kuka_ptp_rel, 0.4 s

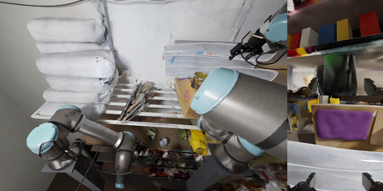R joints 44 -127 111 -96 -70 -42, 374 -526 982, 48 -1 -88, 1 100 -1, 87. L joints -2 41 59 -239 -33 -36, 345 23 46, 82 -44 -36, 47 88 1, 88. Camera -254 2 1236, 76 2 -65, 2 -100 -1

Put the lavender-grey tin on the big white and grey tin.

L: PTP_REL {A1 -1.64, A2 -0.34, A3 1.96, A4 0.10, A5 1.21, A6 -2.08}
L: GRIP(87.4)
